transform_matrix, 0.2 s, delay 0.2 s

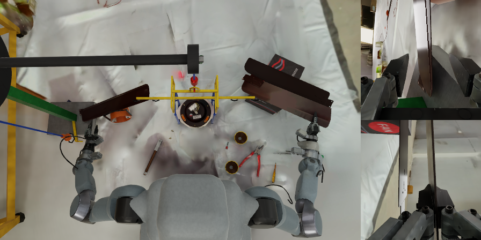R 417 -644 254, 98 -22 -2, 2 3 100, 3. L 384 626 120, 93 3 -37, -35 -28 -90, 49. Camera 127 -7 1591, 19 7 -98, 1 -100 -6
right matrix: 0.215 0.024 0.976 0.417 0.976 0.032 -0.216 -0.644 -0.037 0.999 -0.017 0.254; gripper: 0.003
left matrix: 0.134 -0.348 0.928 0.384 -0.960 -0.278 0.034 0.626 0.246 -0.895 -0.372 0.120; gripper: 0.049

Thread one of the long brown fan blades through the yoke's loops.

right matrix: 0.137 0.006 0.991 0.427 0.990 0.036 -0.137 -0.633 -0.037 0.999 -0.001 0.353; gripper: 0.000
left matrix: 0.134 -0.347 0.928 0.384 -0.960 -0.279 0.034 0.627 0.247 -0.895 -0.371 0.120; gripper: 0.050
